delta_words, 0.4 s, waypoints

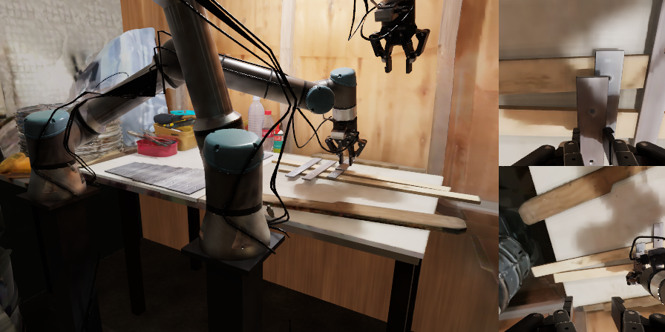R 384 20 942, 23 94 26, -74 0 68, 46. L 334 334 1174, 18 94 29, -86 0 51, 28. Camera 385, 0 29 96, 100 0 0

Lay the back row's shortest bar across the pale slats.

R right 0 tipaway 0 close 1 L right 22 down 6 near 40 cw 2 tipleft 1 close 28
